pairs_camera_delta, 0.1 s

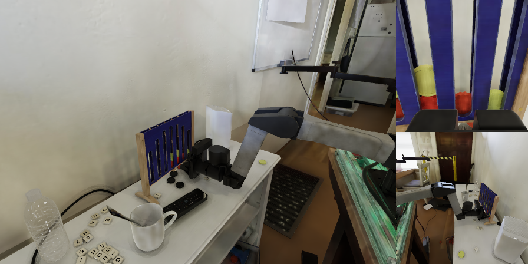R -65 146 866, -79 -21 58, 61 -33 72, 0. Camera 504, 0 -91 -41

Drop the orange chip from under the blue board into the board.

position x=+5 y=-5 z=+8 rotation rx=+0.0 ry=+0.7 rz=+0.3
